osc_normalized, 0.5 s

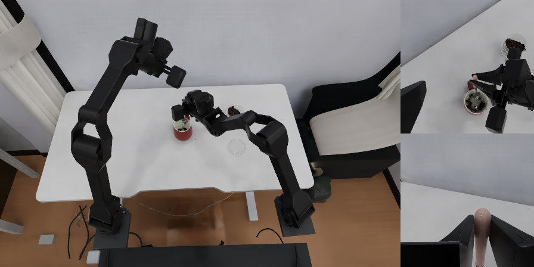R 486 57 212, 79 51 -35, 48 -86 -17, 9. L 450 103 417, 49 -38 -78, -61 -80 0, 86. Camera -170 22 1032, 51 -3 -86, -4 -100 1

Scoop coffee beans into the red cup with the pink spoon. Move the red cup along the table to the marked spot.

[0.070, -0.267, 0.319, 0.045, 0.175, -0.145, 1.00, 0.000, 0.000, 0.000, 0.000, 0.000, 0.000, -0.99]
